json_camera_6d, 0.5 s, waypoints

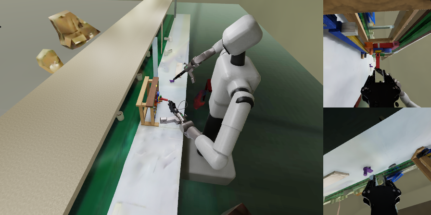R 132 -283 1440, -66 45 60, -47 36 -80, 29. L 61 -35 1155, -42 -66 63, 3 -70 -71, 27. Camera 906, 0 -70 -71
{"right": {"position": [0.132, -0.283, 1.440], "rotation": [0.579, 0.815, 0.030, -0.472, 0.365, -0.803], "gripper": 0.029}, "left": {"position": [0.061, -0.035, 1.155], "rotation": [-0.908, 0.280, -0.312, 0.029, -0.701, -0.713], "gripper": 0.027}}

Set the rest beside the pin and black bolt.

{"right": {"position": [0.156, -0.310, 1.484], "rotation": [0.592, 0.799, 0.104, -0.509, 0.471, -0.720], "gripper": 0.030}, "left": {"position": [0.061, -0.035, 1.156], "rotation": [-0.908, 0.280, -0.312, 0.028, -0.701, -0.712], "gripper": 0.028}}
